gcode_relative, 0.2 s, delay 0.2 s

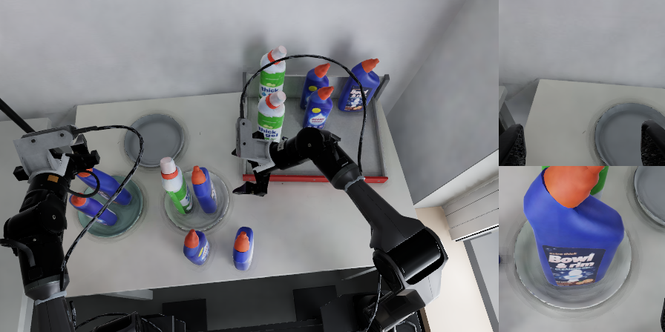R 324 13 214, 3 69 -73, 100 -4 1, 93. L 355 353 346, 87 14 -47, 16 -99 0, 65. Camera 18 12 974, 39 -3 -92, -8 -100 0

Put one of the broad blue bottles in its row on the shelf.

T1 G91 G1 X-2.1 Y5.0 Z-1.1 A-0.2 B0.4 C0.9 S93.3
T2 G91 G1 X0.0 Y0.0 Z0.0 A0.0 B0.0 C0.0 S66.5
